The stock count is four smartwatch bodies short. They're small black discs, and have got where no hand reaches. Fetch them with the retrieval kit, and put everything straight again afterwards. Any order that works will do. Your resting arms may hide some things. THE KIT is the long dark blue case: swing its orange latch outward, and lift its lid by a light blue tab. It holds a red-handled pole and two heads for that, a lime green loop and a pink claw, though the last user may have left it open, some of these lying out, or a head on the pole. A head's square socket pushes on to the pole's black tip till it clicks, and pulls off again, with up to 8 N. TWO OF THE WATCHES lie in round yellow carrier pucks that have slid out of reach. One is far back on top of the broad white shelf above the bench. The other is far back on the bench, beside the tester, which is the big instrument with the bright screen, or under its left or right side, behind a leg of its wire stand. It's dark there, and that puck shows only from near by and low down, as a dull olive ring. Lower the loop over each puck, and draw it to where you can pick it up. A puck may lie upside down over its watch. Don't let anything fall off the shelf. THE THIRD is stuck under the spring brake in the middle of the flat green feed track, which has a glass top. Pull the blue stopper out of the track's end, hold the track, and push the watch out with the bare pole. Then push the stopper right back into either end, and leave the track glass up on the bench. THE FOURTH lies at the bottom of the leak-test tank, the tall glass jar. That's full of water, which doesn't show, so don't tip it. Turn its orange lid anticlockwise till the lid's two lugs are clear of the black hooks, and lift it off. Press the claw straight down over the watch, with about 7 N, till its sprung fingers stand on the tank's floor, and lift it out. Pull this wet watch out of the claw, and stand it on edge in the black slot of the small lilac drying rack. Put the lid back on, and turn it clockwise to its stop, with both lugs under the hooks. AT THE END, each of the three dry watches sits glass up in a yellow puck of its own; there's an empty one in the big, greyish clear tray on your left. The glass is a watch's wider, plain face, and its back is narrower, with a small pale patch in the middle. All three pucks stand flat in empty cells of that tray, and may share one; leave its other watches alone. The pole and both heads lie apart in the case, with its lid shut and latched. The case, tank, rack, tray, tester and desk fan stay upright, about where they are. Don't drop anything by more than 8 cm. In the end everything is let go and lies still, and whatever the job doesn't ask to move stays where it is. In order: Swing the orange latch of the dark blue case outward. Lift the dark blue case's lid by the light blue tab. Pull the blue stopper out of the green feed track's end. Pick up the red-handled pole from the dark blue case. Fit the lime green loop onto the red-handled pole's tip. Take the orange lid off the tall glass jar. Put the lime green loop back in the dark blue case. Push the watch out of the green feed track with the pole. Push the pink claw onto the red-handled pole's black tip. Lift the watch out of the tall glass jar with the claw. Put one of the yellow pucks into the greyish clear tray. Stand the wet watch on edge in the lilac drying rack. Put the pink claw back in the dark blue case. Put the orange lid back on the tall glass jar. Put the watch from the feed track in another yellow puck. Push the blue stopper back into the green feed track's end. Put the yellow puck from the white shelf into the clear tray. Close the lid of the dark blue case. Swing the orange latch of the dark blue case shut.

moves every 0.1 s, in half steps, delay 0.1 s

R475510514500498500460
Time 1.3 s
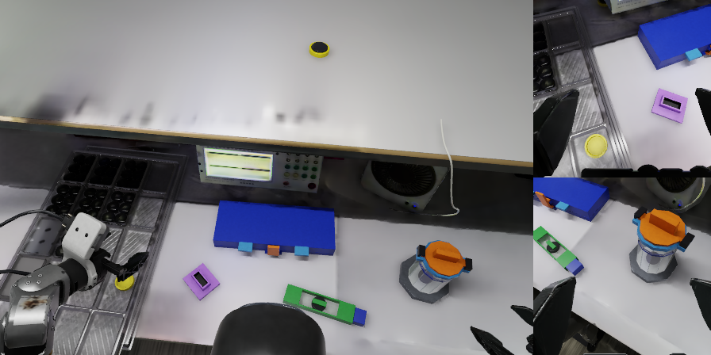C555 R589650289462560570590506543082e575642227 L438653320538561570589497455082e418648257

R450518529500496500460
R427524539500490500460
R444520527500492500460
R444522525498494500463
R440524529500494500480e503508506
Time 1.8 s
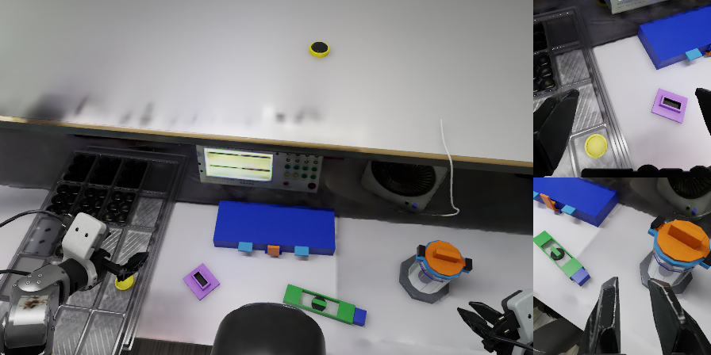C555 R580654295462560570589505545002e576645228 L438653320538561570589497455082e418648257

R427528537500490500500
R444520525498492502500
R444520527498494502500
R439524532498494500500
R425530537498490500500
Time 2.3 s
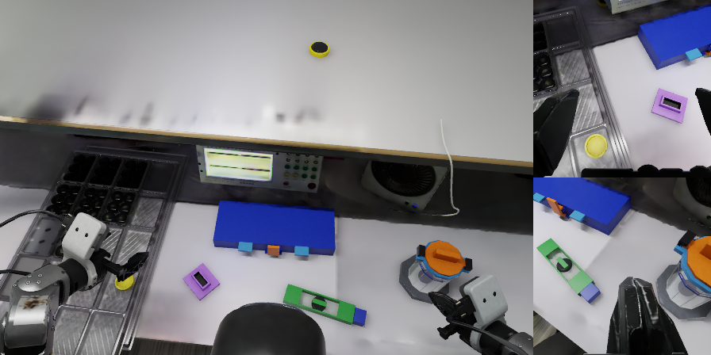C555 R567658303459559569587504548000e577647231 L438653320538561570589497455082e418648257

R446524523496492500500
R446526523496492502500
R440526527498494500500
R425530535498492500500
R444524521496492500500
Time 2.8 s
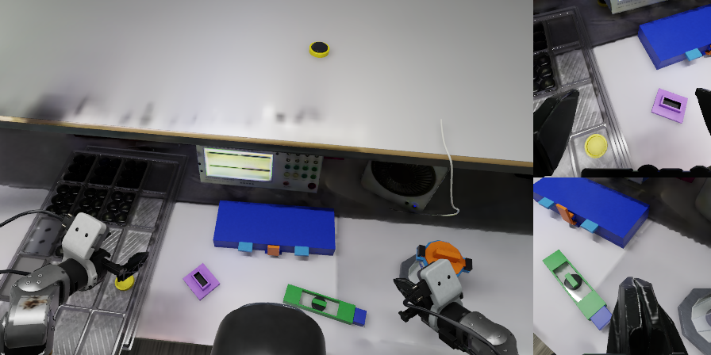C555 R555663310456560567585503552000e579649238 L438653320538561570589497455082e418648257

R446526521496492502500
R440526529500494502500
R425526537500492500500
R444524521498494502500
R446528521496494502500
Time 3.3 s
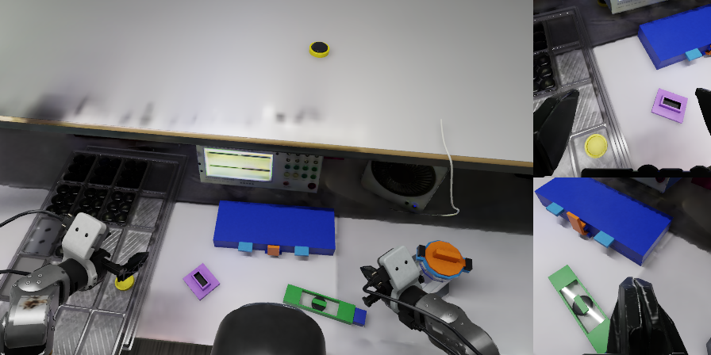C555 R542667317454560565583502556000e581648248 L438653320538561570589497455082e418648257

R440528527498494502500
R427530535498492500500
R451532518494496501500
R453536518494496501500
R448534525496496500500
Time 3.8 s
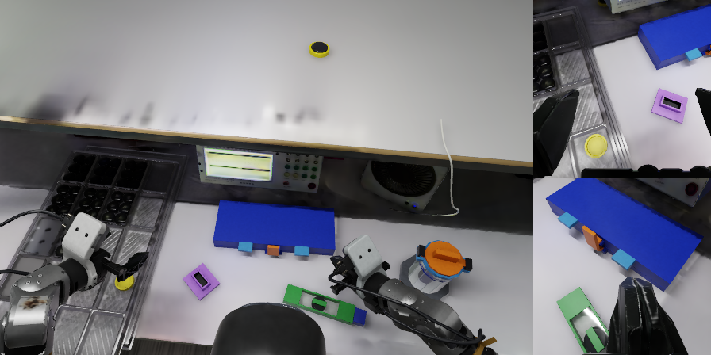C555 R531672323451559564580503559000e580650260 L438653320538561570589497455082e418648257

R431530536500492498500
R458530522495496494500
R460528524497496494500
R453526530500496496500
R437522540504494498500
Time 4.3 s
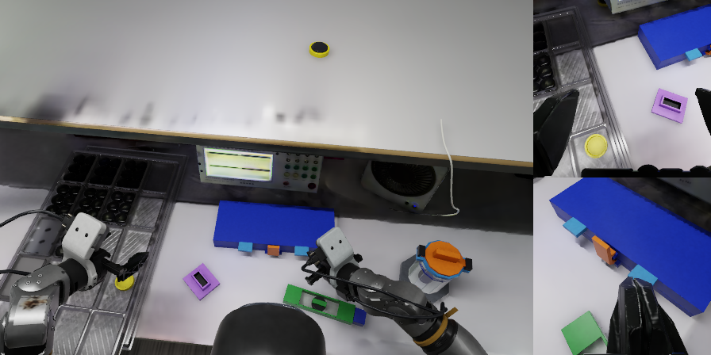C555 R518677329447559560577505563000e574657272 L438653320538561570589497455082e418648257

R456520530503496494500
R468514527503496494500
R468508523504496496500
R464506523504496498500
R470504519504496498500
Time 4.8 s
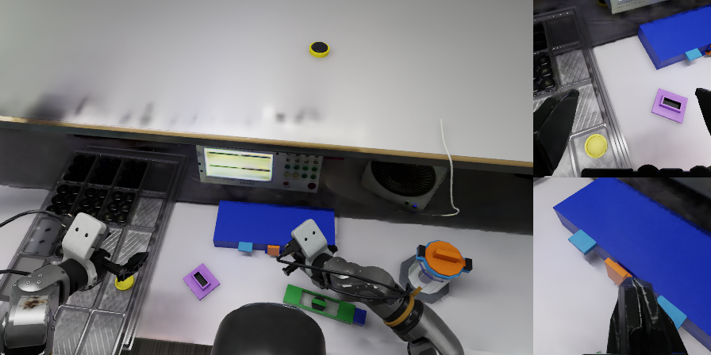C555 R509682335446561559576504565000e567661280 L438653320538561570589497455082e418648257

R478498518506496497500
R479496514506496499500
R479492512506496499500
R481490512506496501500
R481488512506496499500
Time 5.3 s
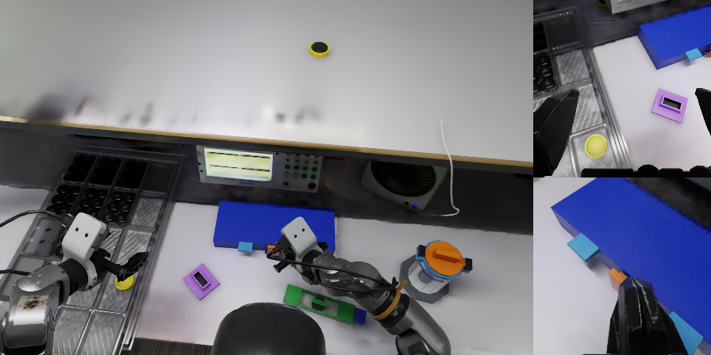C555 R506684337447562558575503566000e563663283 L438653320538561570589497455082e418648257

R481488512506496501500
R479486512506496501500
R485486509506498501500
R487484507508498499500
R490484505508498499500
